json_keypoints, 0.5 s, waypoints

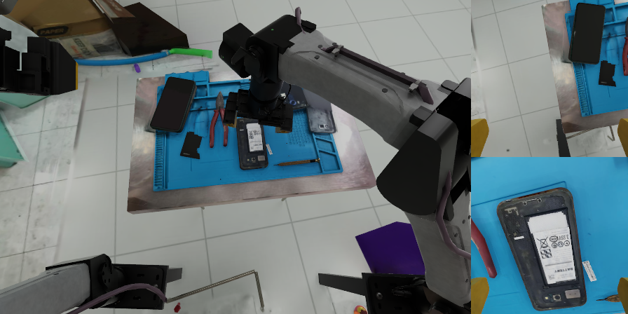R 352 23 67, 4 4 -100, -9 -99 -4, 94. L 274 349 307, 45 -2 -89, -3 -100 0, 94. Camera 51 62 566, 40 1 -92, 3 -100 0
{"right": {"points": [347.2, 18.8, 186.4, 357.3, 80.0, 68.9, 346.5, -33.4, 64.3]}, "left": {"points": [220.3, 351.1, 413.9, 272.9, 292.1, 307.1, 276.1, 406.0, 306.6]}}

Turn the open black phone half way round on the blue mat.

{"right": {"points": [356.6, 32.7, 149.6, 364.5, 89.6, 29.8, 348.2, -23.2, 29.3]}}
